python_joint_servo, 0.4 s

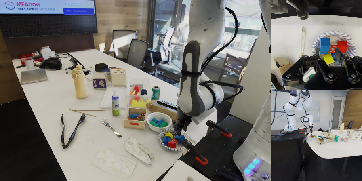R joints 2 32 -5 -162 7 195 -9, 315 -48 94, 1 -7 -100, 2 100 -7, 46. Camera 12 542 648, 67 -58 -46, -65 -76 2
arm.servo_j([0.036, 0.559, -0.091, -2.827, 0.119, 3.397, -0.157])
arm.gripper.move(0.046)

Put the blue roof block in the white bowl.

arm.servo_j([0.042, 0.695, -0.086, -2.762, 0.125, 3.473, -0.139])
